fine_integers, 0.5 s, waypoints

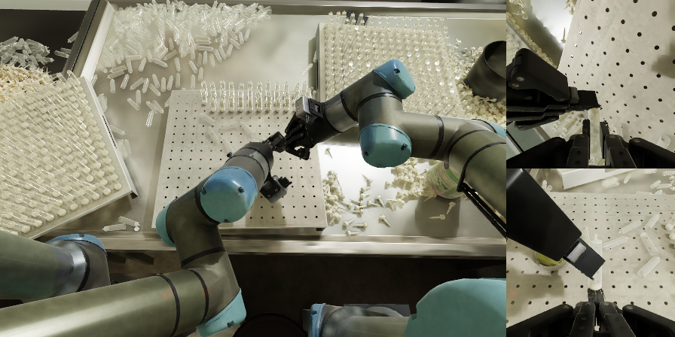R 445 -68 137, -1 62 -79, 100 2 0, 3. L 433 -32 169, 68 -24 -69, -36 71 -60, 13. Camera 86 6 767, 43 -1 -90, 1 -100 1
44495,-6822,13694,-18238,-18521,-6278,270,43311,-3173,16867,-7759,22993,-6387,1262

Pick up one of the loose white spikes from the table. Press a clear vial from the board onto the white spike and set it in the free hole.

44502,-6845,13678,-18225,-18545,-6286,2431,43329,-3252,16794,-7757,22983,-6386,0
